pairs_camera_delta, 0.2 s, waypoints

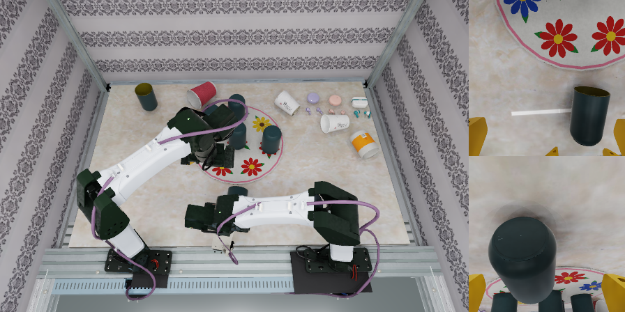R -20 182 900, 2 8 100, -99 -15 3, 87. L -73 12 853, 3 25 97, 100 6 -4, 92. Camera 955, -1 -50 -87

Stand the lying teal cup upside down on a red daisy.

R: position x=+13 y=-1 z=+3 rotation rx=+0.9 ry=+2.8 rz=-2.2 grip=+1 | L: position x=-6 y=+0 z=-1 rotation rx=-0.1 ry=-1.3 rz=+0.7 grip=+1
